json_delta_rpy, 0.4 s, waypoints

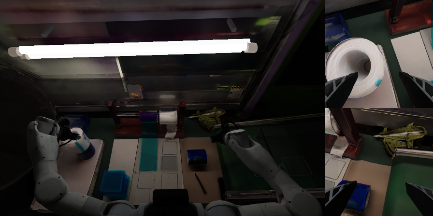R 465 -312 300, 57 14 -81, 24 -97 0, 80. L 446 587 351, 35 -10 -93, -27 -96 0, 69. Camera -65 6 1245, 63 3 -77, 1 -100 -3

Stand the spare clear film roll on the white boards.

{"left": {"position": {"x": 26.7, "y": -4.8, "z": -86.1}, "rotation": {"roll": 0.2, "pitch": 1.1, "yaw": 0.7}, "grip": 0.86}}
